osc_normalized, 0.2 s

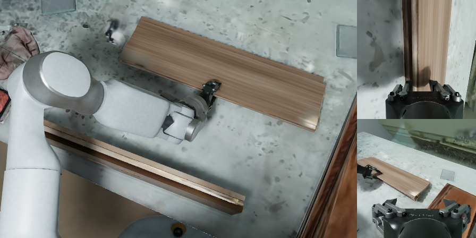R 295 -458 339, 75 31 -58, 38 -93 -1, 102. L 569 -55 67, 63 -34 -70, 69 -16 70, 38. Camera 135 2 1151, 28 4 -96, 15 -99 0

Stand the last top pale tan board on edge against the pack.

[0.000, 0.000, 0.000, 0.000, 0.000, 0.000, -1.00, 0.044, -0.012, 0.153, 0.004, -0.001, 0.004, 0.83]
